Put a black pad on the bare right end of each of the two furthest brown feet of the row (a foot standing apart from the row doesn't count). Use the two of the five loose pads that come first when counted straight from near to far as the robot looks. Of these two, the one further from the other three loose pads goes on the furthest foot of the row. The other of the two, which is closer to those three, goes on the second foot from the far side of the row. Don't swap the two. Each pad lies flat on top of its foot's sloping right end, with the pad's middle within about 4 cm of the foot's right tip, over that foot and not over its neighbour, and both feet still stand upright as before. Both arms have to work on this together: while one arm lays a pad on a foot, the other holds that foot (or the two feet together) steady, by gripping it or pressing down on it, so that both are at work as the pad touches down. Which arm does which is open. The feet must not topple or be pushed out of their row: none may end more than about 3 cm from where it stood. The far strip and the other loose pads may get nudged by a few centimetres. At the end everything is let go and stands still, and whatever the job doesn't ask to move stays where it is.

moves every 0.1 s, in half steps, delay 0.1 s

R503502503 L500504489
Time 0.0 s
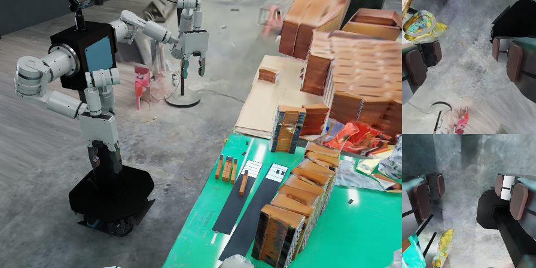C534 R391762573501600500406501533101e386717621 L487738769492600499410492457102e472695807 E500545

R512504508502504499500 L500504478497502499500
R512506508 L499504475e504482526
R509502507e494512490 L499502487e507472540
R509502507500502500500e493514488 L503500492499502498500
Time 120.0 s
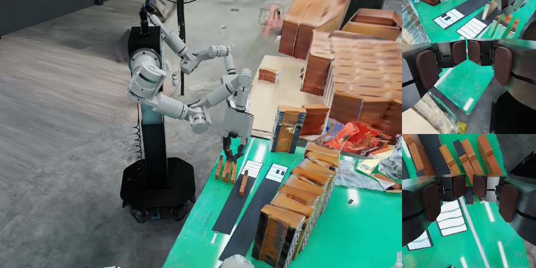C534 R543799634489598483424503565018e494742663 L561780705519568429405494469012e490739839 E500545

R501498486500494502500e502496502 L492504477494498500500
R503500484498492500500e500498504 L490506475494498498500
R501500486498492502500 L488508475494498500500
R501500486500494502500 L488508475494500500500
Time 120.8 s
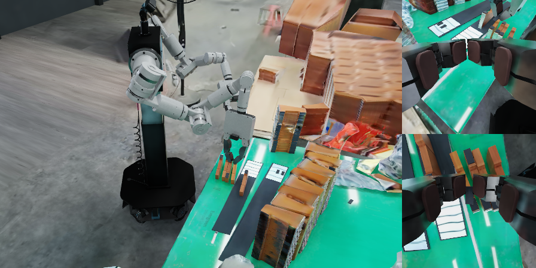C534 R544799629488597480417502556018e495743661 L558782695522561424406493467012e484747835 E500545

R501500484500494500500 L488506475494498498500e475524486
R501500484498492502500e500498502 L488508475494498498500e473526486
R503500486498492502500e500498504 L486506473494500500500
R501502488500494502500 L488506475494500500500
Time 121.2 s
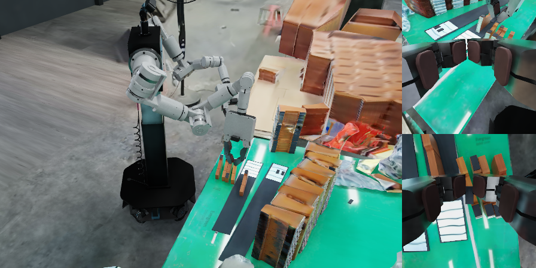C534 R544799625489597478414502552018e495743659 L556783689523558422406493467013e479751832 E500545

R501502484500494500500 L488508475494498500500
R501500484500492500500 L488508475494498500500
R501500486498492502500 L488508475
R499502486498494502500 L490508477494500500500
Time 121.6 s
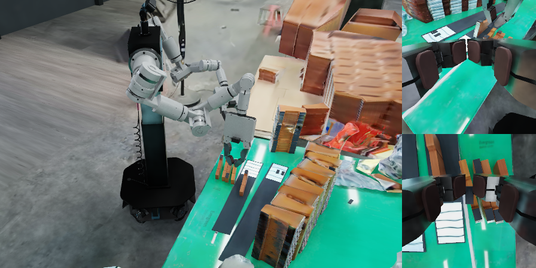C534 R544799622489597478412501547018e495744658 L554784684525554419406492466013e476755830 E500545

R499502486500494500500 L490506475494500500500
R499504486500494500500 L488508477496498500500
R499504486500494500500e496502504 L488506475494498498500e471520482
R497504486500494500500e496502506 L488508473494500500500
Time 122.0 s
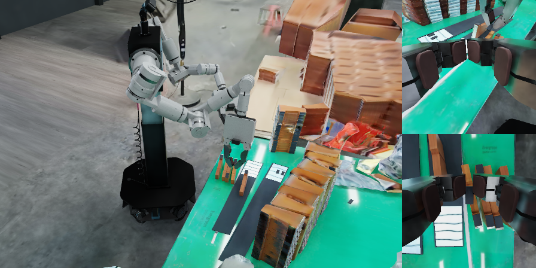C534 R544800619490597477409501542018e495745656 L552785679526550418406492466013e472758827 E500545

R497504488500494502500 L488508473494498500500
R499504488500494502500 L488506475494498498500
R499502488500494500500 L486506475
R497504486498494500500 L490506477494500500500
